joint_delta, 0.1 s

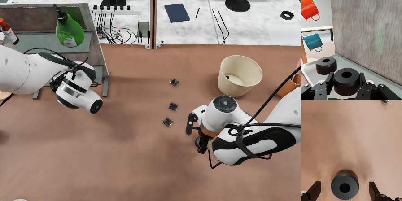R joints 25 15 15 -148 -11 162 -25, 327 -233 19, 0 0 -100, 97 -24 0, 88. L joints -24 33 -2 -122 99 107 -155, 625 491 127, 64 74 -21, 76 -65 0, 51. Camera 14 2 887, 53 0 -85, 2 -100 1

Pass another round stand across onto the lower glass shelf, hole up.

R502494498493500503501500 L500500500500500500499459
